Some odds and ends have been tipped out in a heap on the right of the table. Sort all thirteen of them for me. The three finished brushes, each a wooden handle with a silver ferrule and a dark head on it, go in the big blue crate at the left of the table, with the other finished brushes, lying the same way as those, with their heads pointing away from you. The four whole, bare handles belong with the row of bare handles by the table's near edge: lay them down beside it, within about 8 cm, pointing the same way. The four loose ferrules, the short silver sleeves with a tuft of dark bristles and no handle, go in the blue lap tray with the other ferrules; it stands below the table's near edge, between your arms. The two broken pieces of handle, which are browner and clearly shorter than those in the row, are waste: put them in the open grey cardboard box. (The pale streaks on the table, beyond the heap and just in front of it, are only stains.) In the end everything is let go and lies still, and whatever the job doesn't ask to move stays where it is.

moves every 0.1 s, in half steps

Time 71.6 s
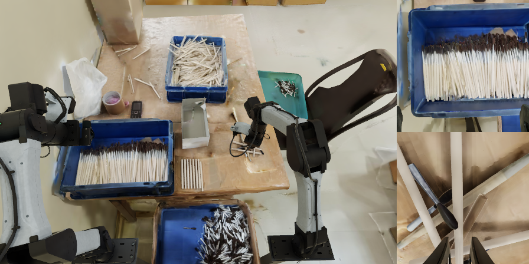C557 R559731381499600500541500591018 L410650344498588547600500504098

R503514492
R502506498
hold
hold
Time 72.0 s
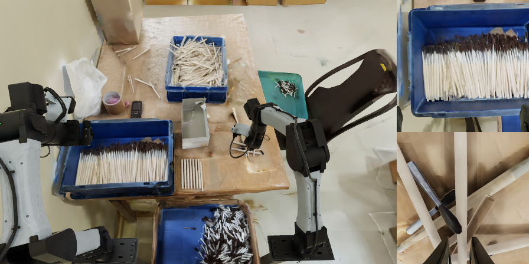C557 R559733381499600499541501591018 L410650344498588547600500504098

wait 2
R500498500500500498495
R500500500500500498495
R500500500500500498494
R502500500500500498495
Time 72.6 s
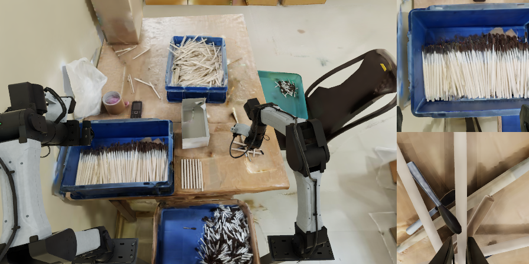C557 R559733381499600499541501591011 L410650344498588547600500504098

R502500500500500500495
R502500500500500500495
R502500500500500500495
R500500500500500500495
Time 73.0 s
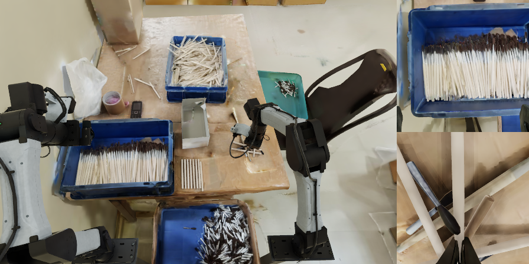C557 R559733381499600499541501591005 L410650344498588547600500504098

R500492500
R500482500
R502458500500500500507
R502434500
R489408491
R476390482
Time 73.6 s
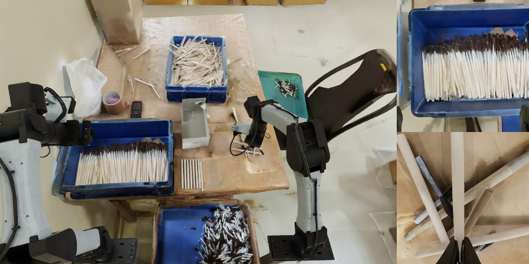C557 R559728380500600497541503591005 L410650344498588547600500504098

R468402473
R462420472506500501500
R476444482506502501500
R489462489
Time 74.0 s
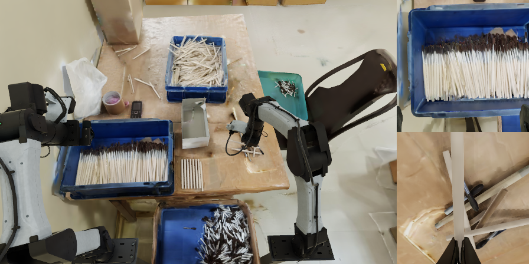C557 R554721376500600497540503591005 L410650344498588547600500504098

R500468496
R502468498506502501500
R502468498
R502468498506500501500
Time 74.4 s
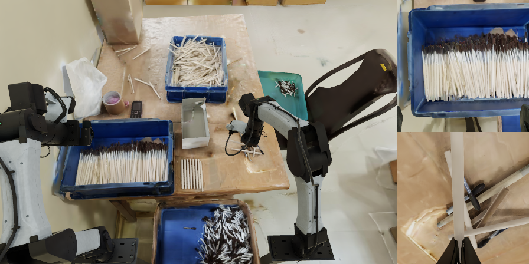C557 R553720376500600498541502591005 L410650344498588547600500504098

R502472498
R502482498
R502494498
hold
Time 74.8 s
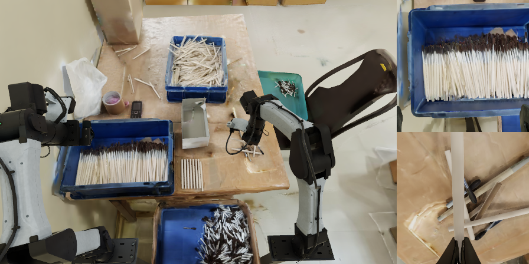C557 R554716376500600500541500591005 L410650344498588547600500504098

R500504498
R500504500
R500504500
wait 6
R489504491500508500500
R478504482502516500500
R448504459506540503500
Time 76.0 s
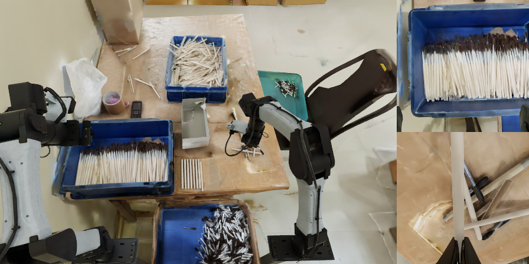C557 R553719373501600497545502589005 L410650344498588547600500504098

R417496442514560503500
R386486433522580506500
R368482435527596509500
R361488442527608513500
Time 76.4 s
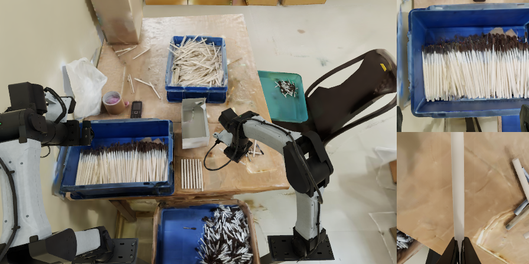C557 R535719358502600502570498571005 L410650344498588547600500504098

R360496446525614514500
R367504459523612516500
R373508466523606516500
R397532484519588514500
